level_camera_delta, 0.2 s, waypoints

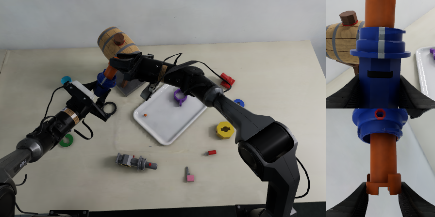R -131 551 423, -94 6 34, -32 -52 -79, 38. L -197 648 390, 47 29 83, 76 33 -55, 41. Camera 857, 0 90 44, 100 0 0

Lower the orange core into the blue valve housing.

R502499501500499499488 L500500500500500500487
